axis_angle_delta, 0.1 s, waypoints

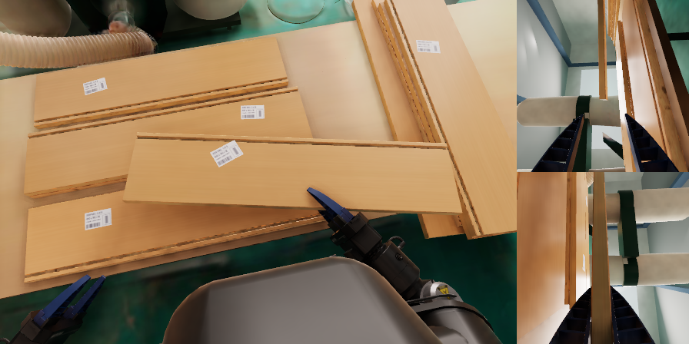R 279 -163 110, 86 51 -2, 3 -2 100, 18. L 199 293 106, 69 -73 0, 0 0 -100, 53. Camera 134 -17 705, 34 -7 -94, -20 -98 0

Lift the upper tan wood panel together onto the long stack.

right position: 4.6 -8.3 -0.1; rotation: -0.01 0.08 -1.00 16.8; gripper: 0.0
left position: -0.9 1.1 0.0; rotation: 0.33 0.37 0.87 1.0; gripper: 5.5
